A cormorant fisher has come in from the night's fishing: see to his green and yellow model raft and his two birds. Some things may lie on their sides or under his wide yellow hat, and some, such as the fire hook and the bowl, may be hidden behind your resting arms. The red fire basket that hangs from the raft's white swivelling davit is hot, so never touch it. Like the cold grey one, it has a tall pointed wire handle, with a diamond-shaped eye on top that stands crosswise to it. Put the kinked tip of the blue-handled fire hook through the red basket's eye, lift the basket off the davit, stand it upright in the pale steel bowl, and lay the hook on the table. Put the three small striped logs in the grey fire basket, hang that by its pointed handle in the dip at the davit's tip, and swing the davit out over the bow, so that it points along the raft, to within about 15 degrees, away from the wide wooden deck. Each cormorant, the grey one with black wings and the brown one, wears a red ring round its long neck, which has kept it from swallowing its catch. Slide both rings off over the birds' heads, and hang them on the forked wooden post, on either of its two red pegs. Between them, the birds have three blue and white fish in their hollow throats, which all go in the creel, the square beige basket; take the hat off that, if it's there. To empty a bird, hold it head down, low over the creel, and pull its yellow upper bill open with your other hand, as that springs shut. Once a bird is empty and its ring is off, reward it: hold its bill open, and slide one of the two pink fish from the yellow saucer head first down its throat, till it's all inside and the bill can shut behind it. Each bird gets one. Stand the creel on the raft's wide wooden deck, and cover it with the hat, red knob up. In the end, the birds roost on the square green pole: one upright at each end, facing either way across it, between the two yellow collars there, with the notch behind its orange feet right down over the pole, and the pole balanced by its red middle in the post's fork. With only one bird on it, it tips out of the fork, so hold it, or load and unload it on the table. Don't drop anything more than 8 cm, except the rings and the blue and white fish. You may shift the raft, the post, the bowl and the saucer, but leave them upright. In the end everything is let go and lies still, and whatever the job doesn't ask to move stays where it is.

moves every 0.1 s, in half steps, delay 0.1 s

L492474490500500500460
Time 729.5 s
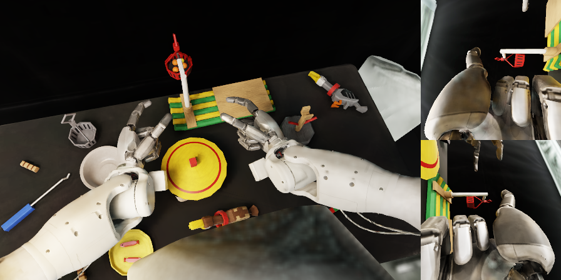C566 R510663340404492525485436425095e608622267 L472656337573486567450557565101e411620230

L484450482500500500460
L476444480500498500464
L476444480500498500478e470482462
L486470490500500502494e484496473
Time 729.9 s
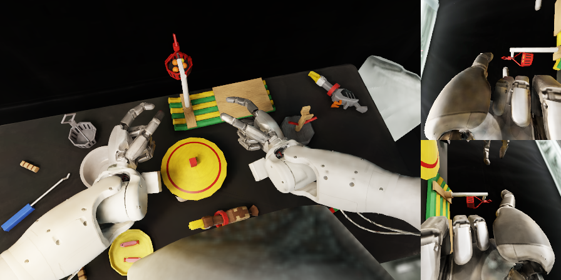C566 R510663340404492525485436425095e608622267 L469646333573486567451557566040e407615226

L495498497
hold
hold
hold
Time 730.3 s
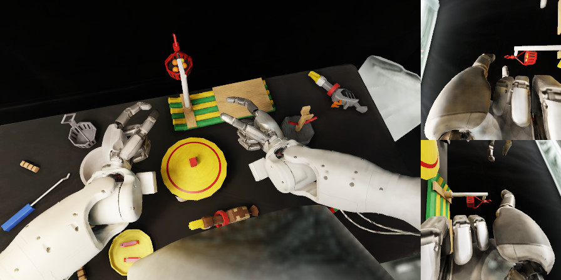C566 R510663340404492525485436425095e608622267 L468644332573486567450557566035e404614223

L479500503498500501500e494492492
L426500507493502511500e475470475
L368498502486502521500e458444453
L325494490479500528500e455430433
L313492474474498529500e461432422
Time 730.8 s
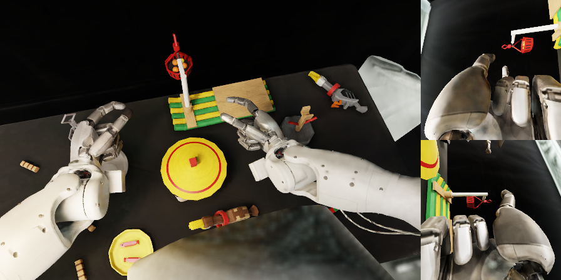C566 R510663340404492525485436425095e608622267 L448644332575500566445556562035e399607216

L334492465475496525500e472444429
L396494470484496515500e487466453
L458496488494498507500e495486480
L494500499
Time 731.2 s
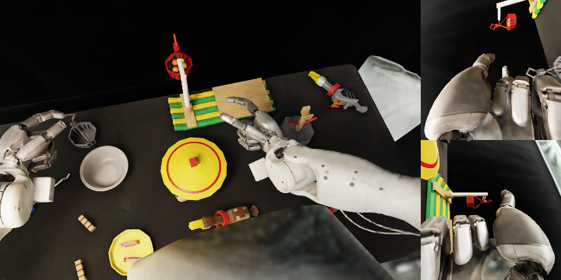C566 R510663340404492525485436425095e608622267 L420642327572520566436556553035e394597204

hold
hold
hold
L493492494498500500489
L486484488498500500489
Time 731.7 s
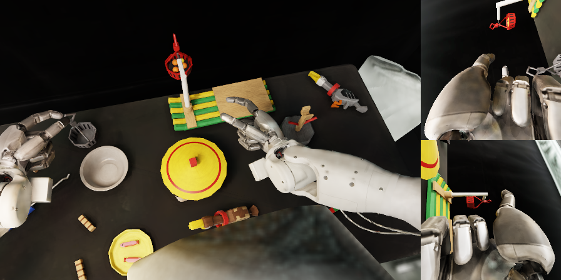C566 R510663340404492525485436425095e608622267 L420642326572521566436556552032e394597204

L490488491
L497496497
hold
hold
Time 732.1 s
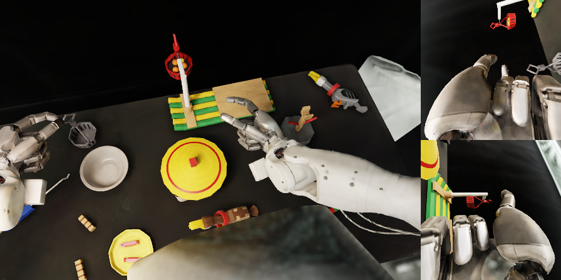C566 R510663340404492525485436425095e608622267 L418641325572521566435556552025e393595202

L500500500e500500500
L502504500503502505500e500500502
L504508499505506514500e501500504
L509510498505508520500e501498506
L511514499506510524500e500498508
L513516497509514531500e501498511
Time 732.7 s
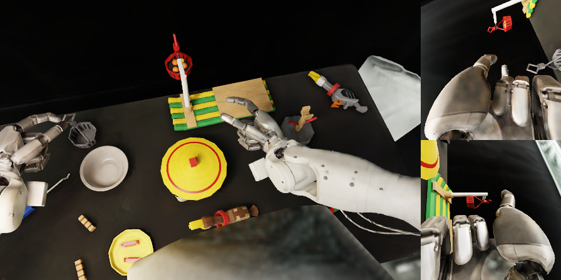C566 R510663340404492525485436425095e608622267 L420643324572528563432547557025e393595203

L516520496510518535500e501498511
L520522495511522538500e501496513
L523526489513526540500e501494515
L526528486512530544500e501494513
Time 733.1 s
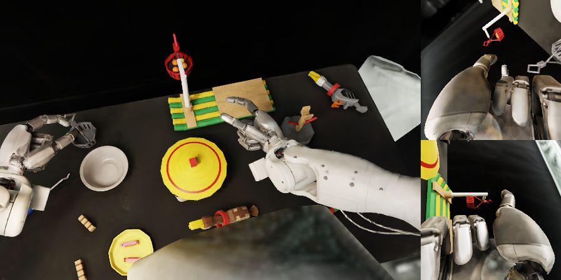C566 R510663340404492525485436425095e608622267 L423648323572543555432523570025e394594205

L527532482511532546500e501494515
L526536478513536547500e502490515
L526540471513540547500e502490515
L523544466511542548500e502488515
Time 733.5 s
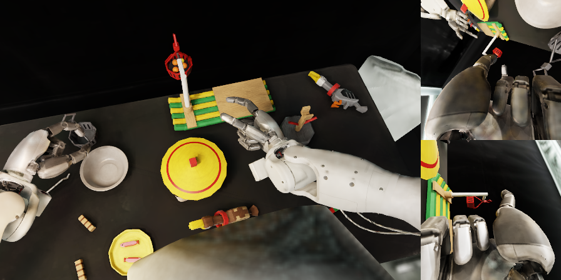C566 R510663340404492525485436425095e608622267 L429656318565563541451494587025e394593208

L518548461509544548500e502488515
L511550455507546547500e503486513
L504554450505546547500e501486513
L497554446502546544500e501486511
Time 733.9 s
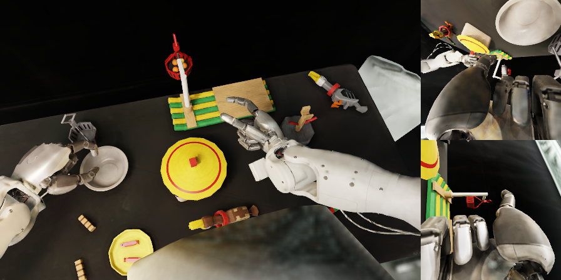C566 R510663340404492525485436425095e608622267 L432667309550583526488477597025e394590211

L489552444500546541500e501486511
L481550444499546539500e501484511
L475546444497542536500e502484509
L468540445496538534500e502484507
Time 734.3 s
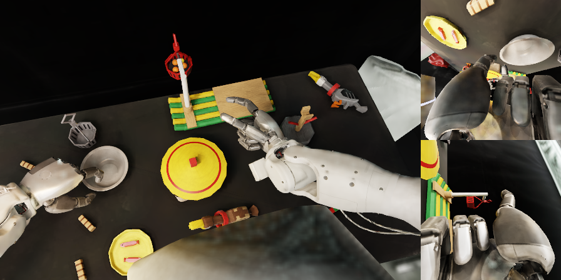C566 R510663340404492525485436425095e608622267 L429678296528595511529480594025e395587213

L465534450495536530500e502486507
L465530456493532527500e502490507
L468524461494526523500e501490504
L471516468496520517500e501492502
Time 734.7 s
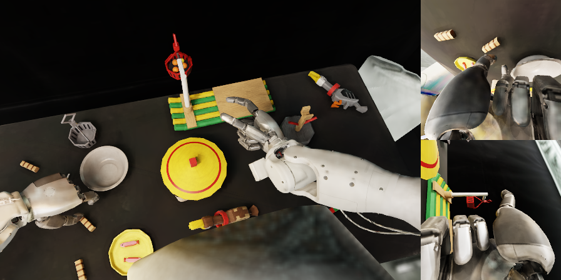C566 R510663340404492525485436425095e608622267 L422686285508600502555494583025e395584215

L479510478497516512500e501494502
L488506489499510506500e501498502
L495502495e500500500
hold
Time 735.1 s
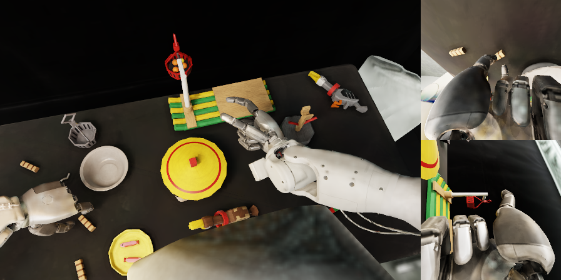C566 R510663340404492525485436425095e608622267 L418688281500600500563500578025e395583215

hold
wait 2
L502516500e502508509
L504544501e505526522
L506550501e507530522
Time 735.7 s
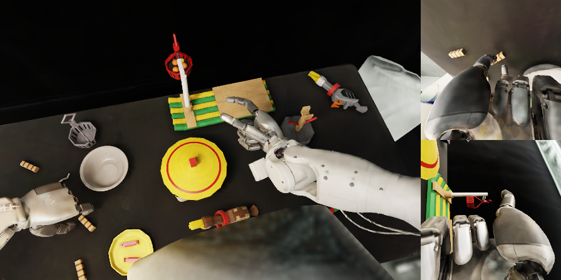C566 R510663340404492525485436425095e608622267 L418691281500600500563500578025e396584216

L504526499e503516511
L502504500
hold
hold
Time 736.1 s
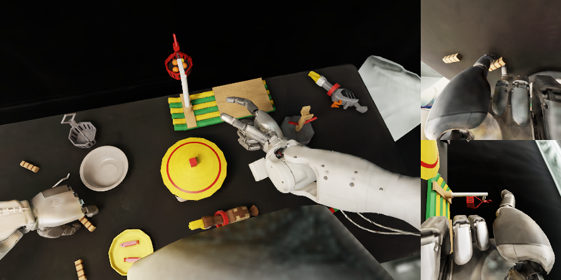C566 R510663340404492525485436425095e608622267 L418695281500600500563500578025e396587218

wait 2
L500500500500500500476
L500500500500500500476
L500500500500500500491
L500500500500500500491
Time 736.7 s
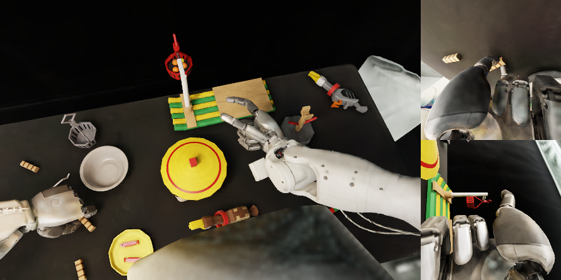C566 R510663340404492525485436425095e608622267 L418695281500600500563500578012e396587218

L500500500500500500491
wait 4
L500484500
L500466500
L481454495
L463450491
L477472494
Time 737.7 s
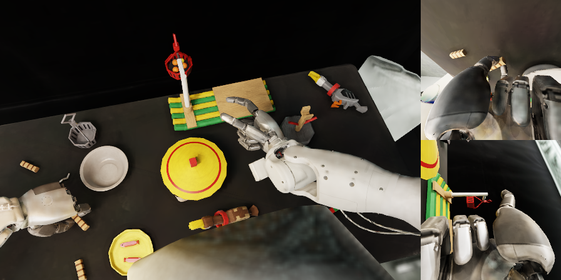C566 R510663340404492525485436425095e608622267 L416687281500600500563500577012e395585214

L494494499e501490502
Le502492509
hold
hold
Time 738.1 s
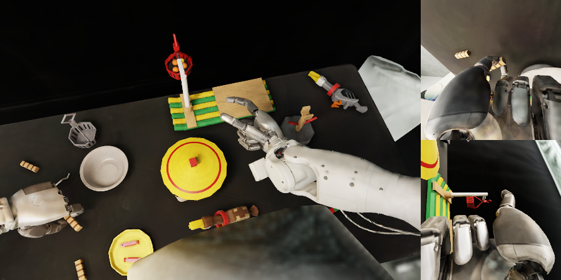C566 R510663340404492525485436425095e608622267 L414685280500600500563500577012e395583212

hold
L501498504500496498491e500500500
L503494519503490497491e501502502
L503490536506480493491e502504507
L504486552507472489491e501506511
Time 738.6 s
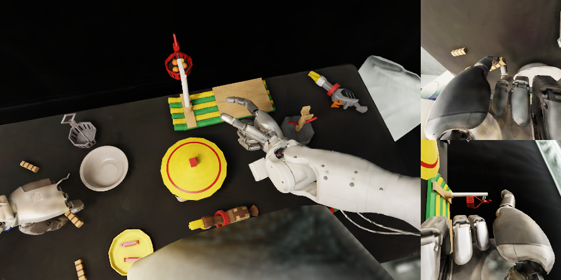C566 R510663340404492525485436425095e608622267 L414684283502600502558497581012e395583212

L503482565510464486491e503508513
L500480574511456482491e503510513
L494478581509450480491e504512516
L488476582507448479491e506512518
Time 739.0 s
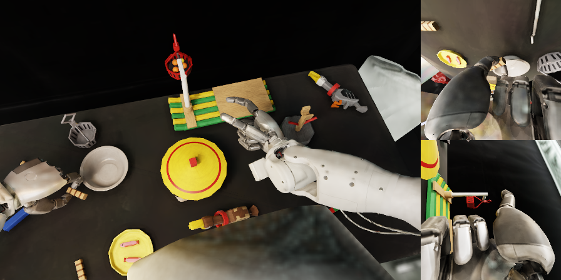C566 R510663340404492525485436425095e608622267 L414680299513598512530485594012e395585215

L482476582506444477491e506514518
L476480579504440474491e506518518
L473486569503440472491e506518518
L469492558499440471491e506518516
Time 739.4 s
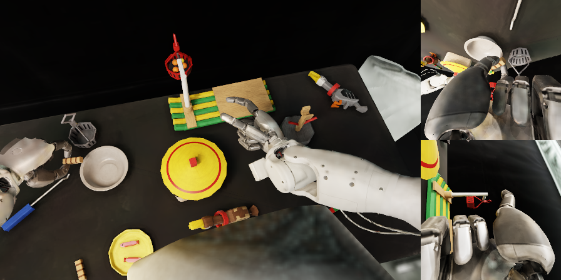C566 R510663340404492525485436425095e608622267 L410675317523594525483479596012e397588219

L468500548495442470491e506520516
L470506538493446469491e507520514
L473512526491450471491e507520514
L477518517489454470491e507518512
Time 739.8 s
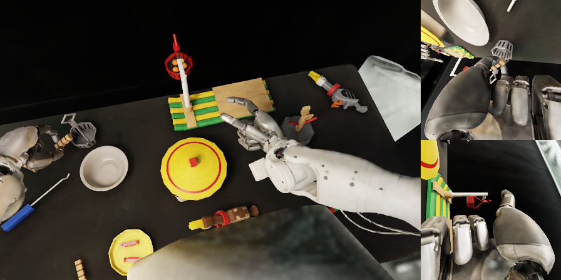C566 R510663340404492525485436425095e608622267 L403675327532589533440491580012e398592222

L485520511488460472491e506518510
L490518506489466477491e504516507
L493516502490472481491e505512505
L496514501491480485491e503508505
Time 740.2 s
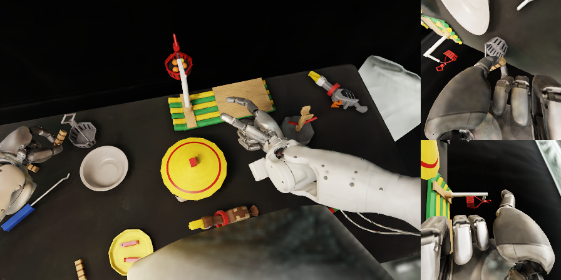C566 R510663340404492525485436425095e608622267 L399678329538585537420511559012e399596224

L498508500496490491491e501506502
Le500502500
hold
hold
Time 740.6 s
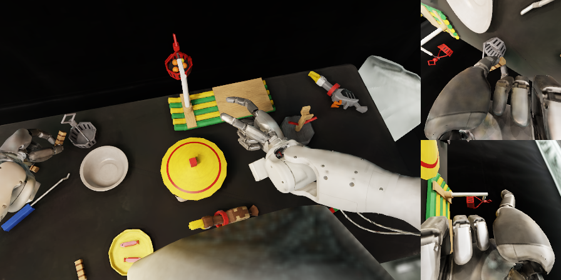C566 R510663340404492525485436425095e608622267 L399680329540584537417517553012e400597225

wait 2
L517514516e510508519
L549538543498500501491e531526551
L563542546e538530555
L535522523e520516528
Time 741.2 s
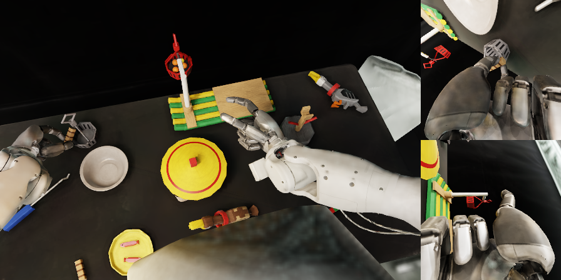C566 R510663340404492525485436425095e608622267 L405684334540584536417517552012e403600230

L505506503
hold
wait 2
L500500500500500500516
L500500500500500500516
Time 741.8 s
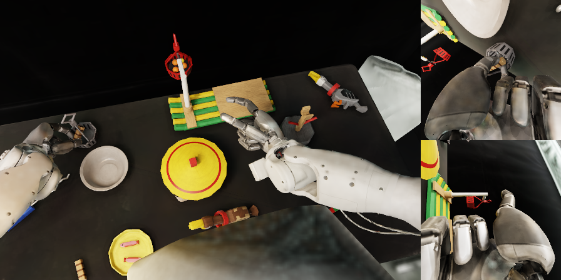C566 R510663340404492525485436425095e608622267 L407686336540584536417517553012e405601233

L500500500500500500512
hold
hold
hold
